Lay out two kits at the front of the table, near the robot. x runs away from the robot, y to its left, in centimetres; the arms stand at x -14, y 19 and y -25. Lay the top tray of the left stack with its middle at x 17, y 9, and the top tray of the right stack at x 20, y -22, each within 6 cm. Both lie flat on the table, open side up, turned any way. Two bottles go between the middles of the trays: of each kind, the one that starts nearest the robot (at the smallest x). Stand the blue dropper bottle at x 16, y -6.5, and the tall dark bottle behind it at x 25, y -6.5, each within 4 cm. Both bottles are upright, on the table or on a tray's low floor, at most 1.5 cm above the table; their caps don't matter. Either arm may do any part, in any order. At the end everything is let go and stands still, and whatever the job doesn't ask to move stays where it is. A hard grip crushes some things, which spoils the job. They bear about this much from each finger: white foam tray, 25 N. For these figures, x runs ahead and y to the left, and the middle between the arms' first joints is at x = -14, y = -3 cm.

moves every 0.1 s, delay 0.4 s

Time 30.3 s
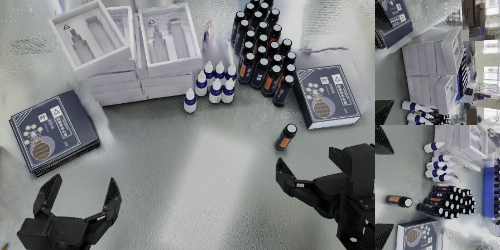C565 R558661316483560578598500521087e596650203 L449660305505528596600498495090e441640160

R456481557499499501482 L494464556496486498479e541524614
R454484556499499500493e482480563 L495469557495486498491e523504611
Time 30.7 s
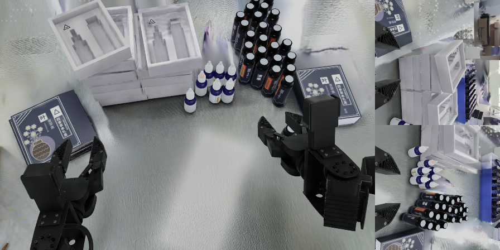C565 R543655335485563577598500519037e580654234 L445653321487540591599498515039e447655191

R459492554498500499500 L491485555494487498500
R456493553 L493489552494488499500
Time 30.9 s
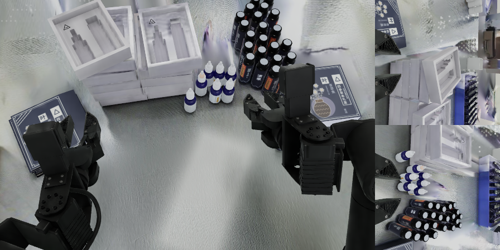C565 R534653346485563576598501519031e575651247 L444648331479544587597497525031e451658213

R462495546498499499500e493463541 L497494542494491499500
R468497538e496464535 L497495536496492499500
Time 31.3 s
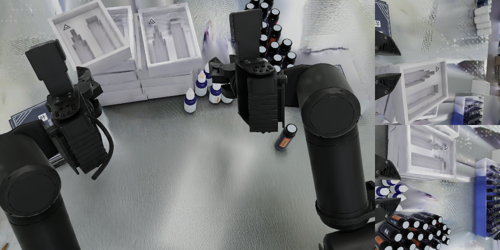C565 R517651367485566574598501519031e568639266 L439643352463553576590499544031e451649242

R492499509 L500498508e490493508
R496498503e504493505 L501499503e490496504
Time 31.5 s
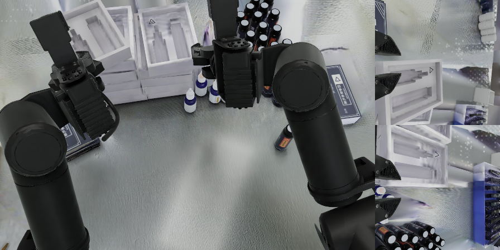C565 R509651375485567572598501520031e566633272 L437642359459556572587499550031e451645250

Re507497502 L498500501
R502500501
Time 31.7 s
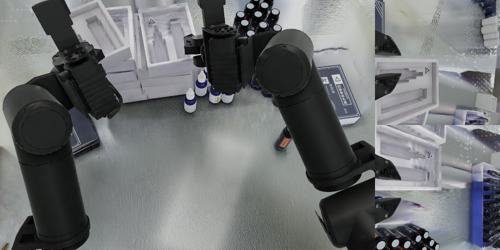C565 R507651379486568572598500520031e565629276 L437642362458557570586500552031e450643253

hold
hold
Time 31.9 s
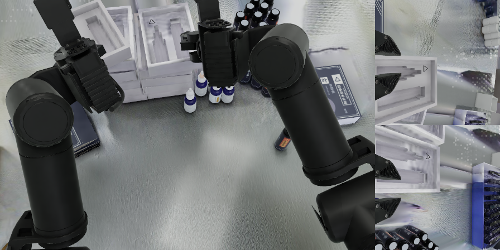C565 R505650379485568572598501520031e564627277 L437642363458557570586500552031e449642254

hold
hold
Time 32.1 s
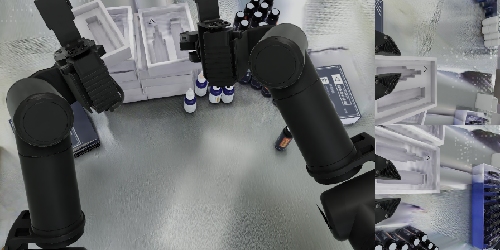C565 R506650380485568572598500520031e565627277 L437642363458557570586500552031e448642254

R499510508 L491506502
R498520516 L484512505
R499525518500501499500 L483518508
R498524519 L487521511e477497498
R497518514e504487508 L493518510e479496500
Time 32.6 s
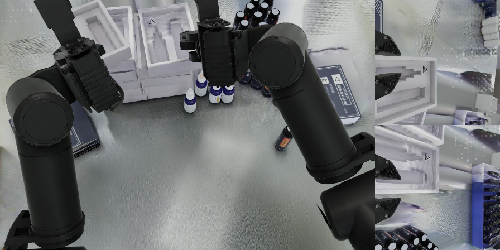C565 R505651381485568572598501520031e565626278 L437642364458557571586500551031e447642254

R498513510e506487508 L494513508
R503505507501500499476 L500505504499501500476
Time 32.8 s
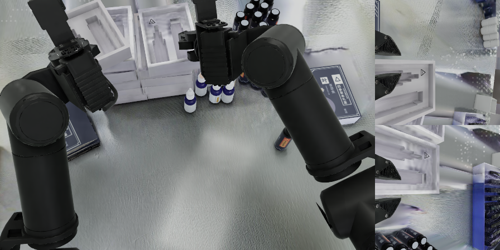C565 R505656385486568572598500519031e564625278 L432645366457557570585500552031e444642253

R500502502500500500476 L500502501499500500476
R499500500500500500482 L500500500500500500482
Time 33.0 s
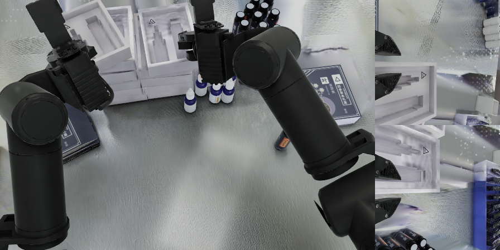C565 R503661387485568572598502519031e565623280 L430649367457557570585500552031e440641252

R499500500500500500495 L500500500500500500495
hold
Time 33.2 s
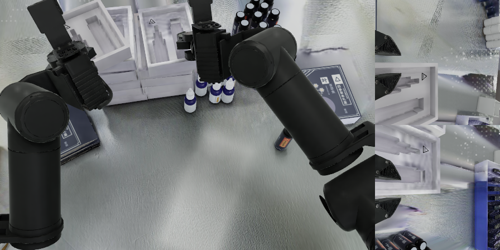C565 R504662389486568572598500519024e565622281 L430651368457558570586500552025e439641253

hold
hold
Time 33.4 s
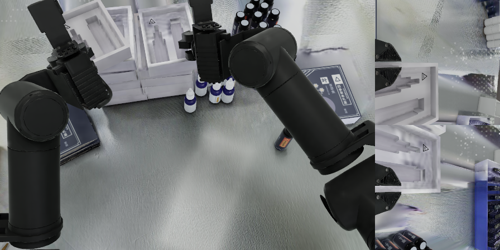C565 R504662389486568572598500519008e565622281 L430651369457558570585500552009e439641253

R500492498 L501490498
R500484497 L501481497
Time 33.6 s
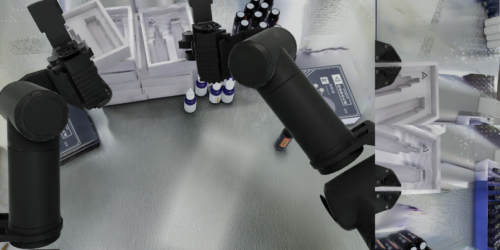C565 R504662389486568572598500519008e565622281 L430651369457558570585500552009e439641253

R500479497 L501474498e494492508
R501478498 L500473498e492491508
R501487499e507492504 L498483499
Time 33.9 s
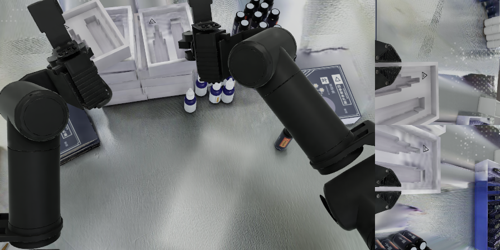C565 R504662389486568572598500519008e565621281 L430650368457558569585501552009e439640253

R501494501e507493504 L499493501
R503498502 L499499500
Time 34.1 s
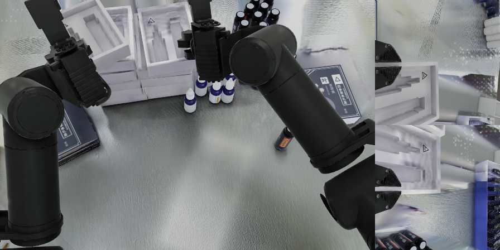C565 R504658388486568572598500519008e565621281 L431646367458559569586500552009e438639255

hold
hold
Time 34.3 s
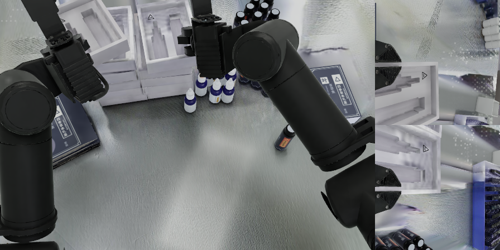C565 R503655387485568572598501519008e566620282 L430642367458558570586500552009e437638255

hold
hold
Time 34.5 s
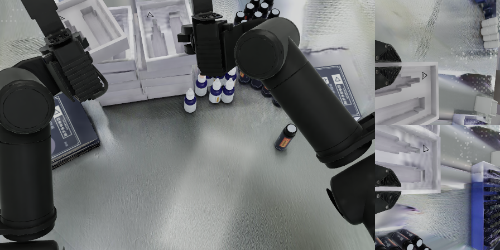C565 R504655388486568572598500519008e567619282 L430642367458558570585500552009e437638256

R508501489 L502499491500504500500
R514501479 L505500482500508500500
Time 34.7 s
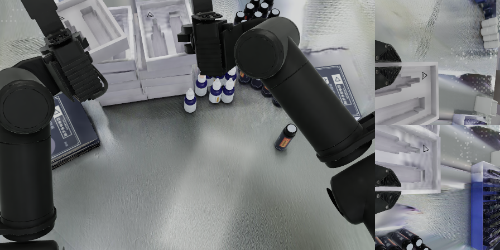C565 R504655388486568572598500519008e568619282 L430642367457558570585500552009e437638255

R524505463500501500500 L507502468500512500500
R529505453 L511504459500516500500
R533507446499502500500 L511504452500518501500e461510460
R534506445 L512504449500519501500e452504456
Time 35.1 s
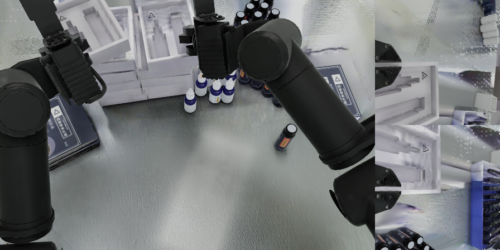C565 R507654384486567573598500518008e571622280 L432641364462558572589500546009e435639253

R533506444500501501500e541522460 L511506448500520501500
R535506444e542517457 L514509447500521501500
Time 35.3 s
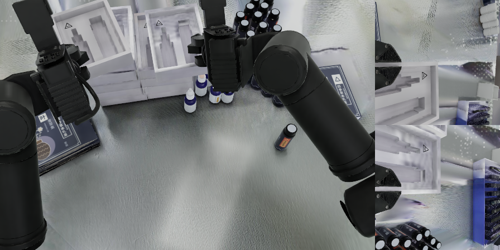C565 R513655375487567573598500517008e578628275 L435641356471558576593500535009e431642247

R535506444500502500500 L511515449500518501500e462494446
R535505444 L511520451499516501500e464490441
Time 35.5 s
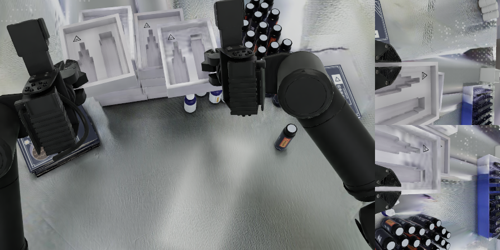C565 R520655364488568573599500516008e586633269 L438641346482557580598500522009e423643239

R535506443500502500500 L509528453499507501500
R536506443 L510532455499499500500
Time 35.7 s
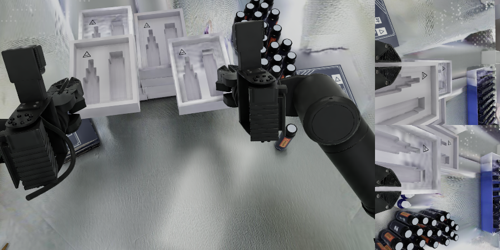C565 R527656353488568573599500515008e594637261 L442642336495557582600500506009e416643229

R535506442499502500500 L514539456498496499500e514509437
R535506443 L513541459499496499500e512501435
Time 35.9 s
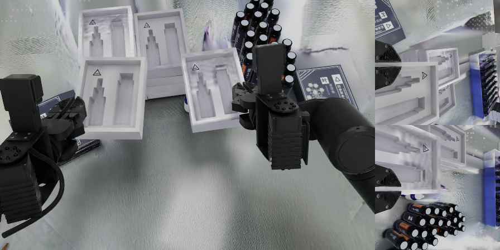C565 R534657343489567573599501514008e602639252 L445646327505557582600500494009e411642218

R535506442499502499500 L515544458498497499500
R536506442 L515545458498497499500
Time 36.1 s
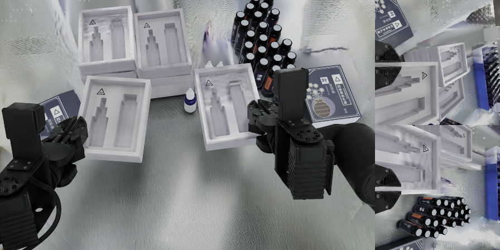C565 R542657332491567574599500512008e610638241 L447651318504557582600501494009e411643206

R533516443499502499500e523460416 L515545459498498498500
R534527445 L516546457497498498500
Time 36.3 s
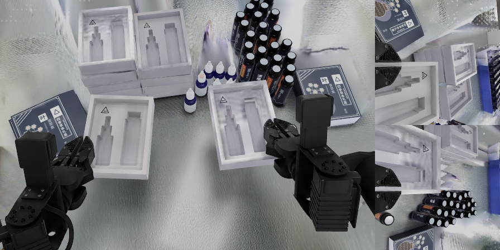C565 R549658321491567574599501511008e619635230 L448658312501556583600502498009e414644194

R525547455497501500500 L515545459497497499500
R519561465497501499500 L514544461497497499500
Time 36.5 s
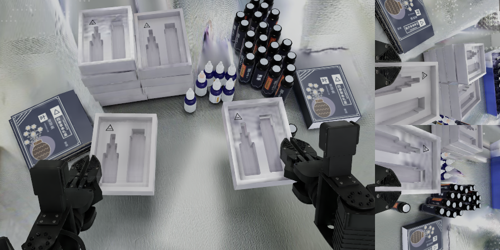C565 R556658311492567574599501510008e626629216 L450666305498555583600502501009e416642182

R509566477496502500500 L513539465497498498500
R500562487496501501500 L511535469498498499500
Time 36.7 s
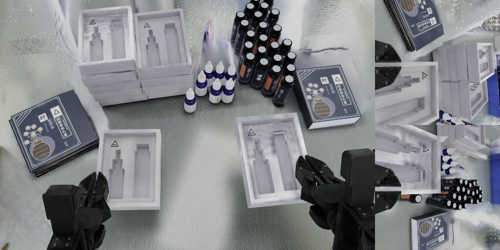C565 R563662302493565575600500509008e628623200 L453674298496555583600501503009e418638172

R498550495 L507530477
R499540498 L507528482498499499500
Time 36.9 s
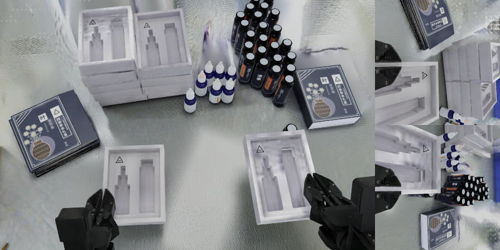C565 R567672297494565576600499509008e627619188 L455682291494556583600502506009e419635166

R499531499 L504524489
R499527499 L503522492
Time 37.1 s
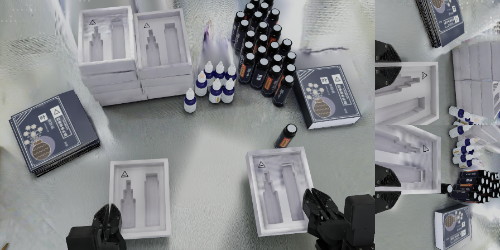C565 R568685294494567574600500508008e624620184 L457688286493556583600501507009e421632162

R499520500 L501516496
R499514500 L501511498
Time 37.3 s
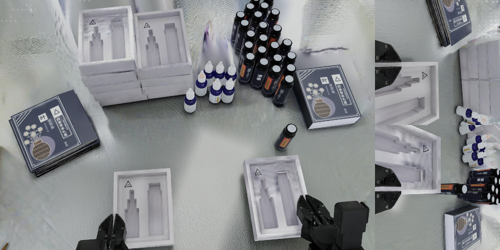C565 R568693294494567574600500508008e622623184 L458694282493557582600501508009e422632160

R499506501500500500522 L501505500500499499522
R499502500500500500522 L501502500500499499522
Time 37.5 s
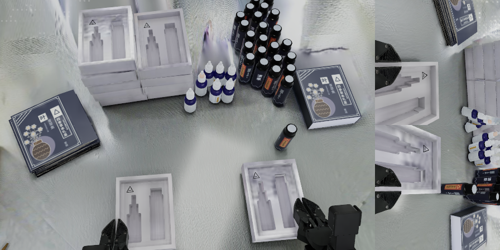C565 R568699294494568573600500508008e621625184 L459698281493557582600501508009e423632159

R499500499500500500517 L501500500500500500517
R500500499500500500507 L501500500500500500507
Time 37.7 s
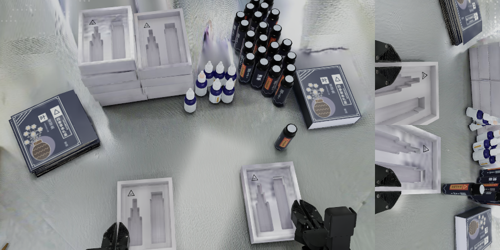C565 R568702294494568573600500508008e620626184 L459700280493558581600501508009e423632159

hold
hold
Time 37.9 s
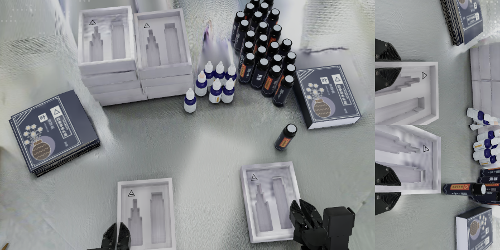C565 R568702294494568573600500508023e620626184 L459700280493557581600500509023e424632159

hold
hold
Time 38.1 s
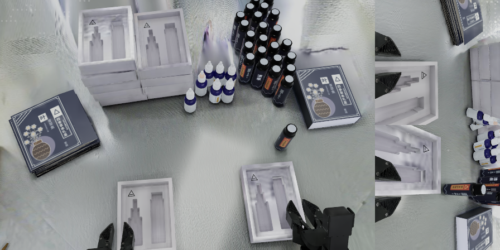C565 R568702294494568573600500508028e620626184 L459700280493557582600500509029e424633159

R500495501 L501489501
R500490502 L502478503
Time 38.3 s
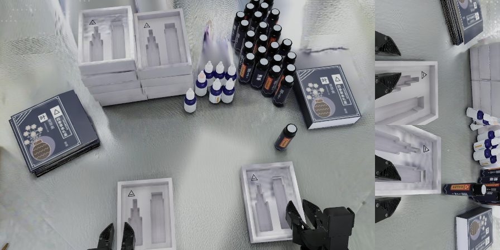C565 R568702294494568573600500508029e620626184 L459700280493557582600500509029e424633160

R500482504 L510468518501502500520
R500478505 L517467529501504500520
R500474512499499500520 L525476546502506499516
R501473517498498499520 L530490553502507499506
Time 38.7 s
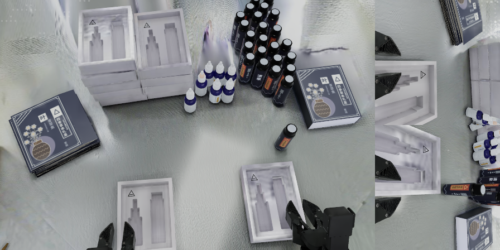C565 R568700294494568573600500508029e620626184 L460697281492558581600500509029e424633160

R501472529496496498516 L531498557503507500500
R500476534493494498506 L532500556502508500500
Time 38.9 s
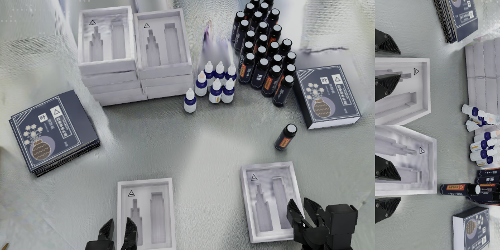C565 R567696295494568573600500507029e621625185 L463691286494559581600501506043e424637164

R503476542494494498500 L532501555502508500500
R504479543494495498500 L531500556502508500500e521519555
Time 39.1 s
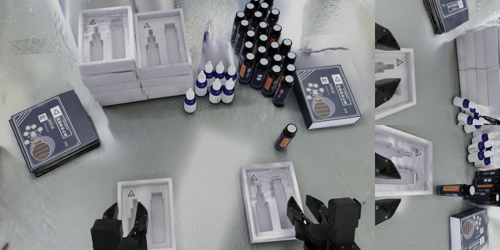C565 R567692297493570571600501509043e623626189 L468690296499558581600500501049e426644173

R503482541494495498500e501509560 L532502554501508500500e520513555
R502484537494495498500e499504556 L531500554501507499500
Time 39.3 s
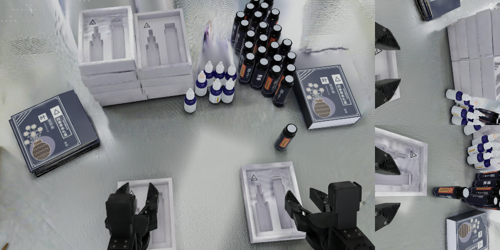C565 R566689301491576565599501513049e624628197 L474690307503557582600500496049e430650184

R501486532495496498500 L530501553502507500500
R501488529496497498500 L529501552502507500500
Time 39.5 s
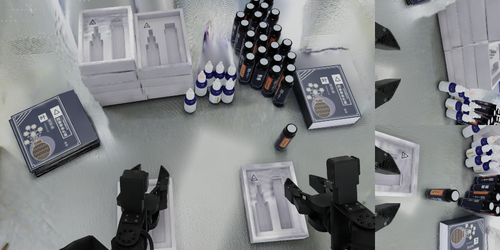C565 R566686308489580560599501517049e625630209 L480691318508556582599500490049e433654196

R500491522496497499500 L525501543501506500500
R501492518497498499500 L521500537501505500500
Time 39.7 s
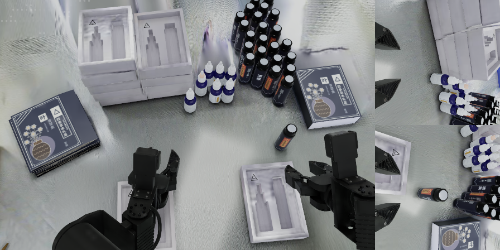C565 R566684314488583555598501520049e625631220 L486692329513556582599500485049e436656207

R502494513498499499500 L515501526500504500500e500492531
R500496509498499500500 L510500518e496492524
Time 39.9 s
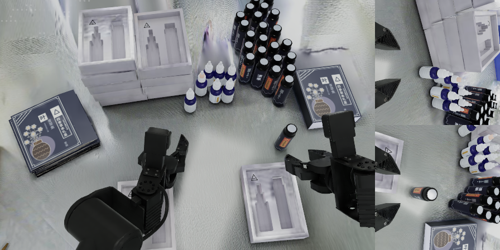C565 R566681320488585551597500523049e624631228 L492692339517555582598500480049e439656217

R501498505 L502500510
R501499503 L501500503
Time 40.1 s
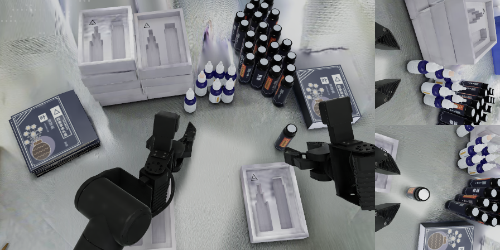C565 R566680323488586549597500524049e623630234 L496693347520555581597500476049e441655225

hold
hold
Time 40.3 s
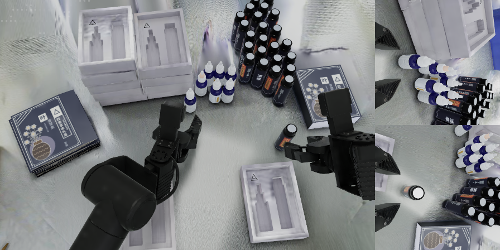C565 R565679325487587548597501525049e623629237 L498693351521555581597500475049e441654229

hold
R500508506 L500506507
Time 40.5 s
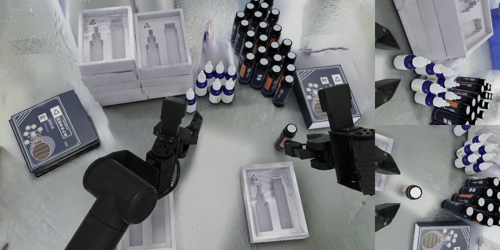C565 R565679325487587548597501525049e623629237 L498693351521555581597500474049e440653231

R499516512 L501511515
R497522514 L504515521
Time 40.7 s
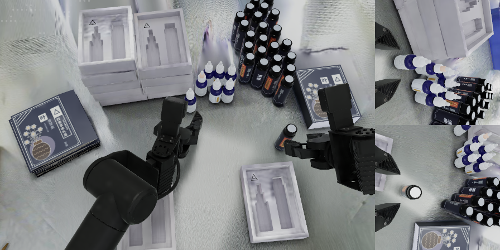C565 R565679325487587548597500525049e623629238 L499693351521555581597500474049e441653231

R495524515 L506516524e506492522
R495524514 L506516522e505491522
R495522512 L505513519
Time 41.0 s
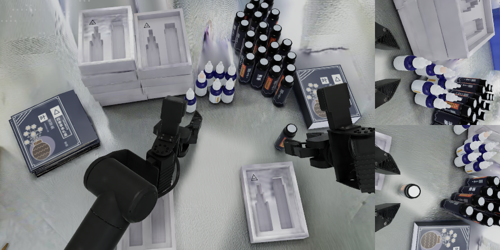C565 R566682328488587548597500525049e621630239 L498695354521555581597500475049e441652233

R497516509 L506509513
R497511506 L505506509
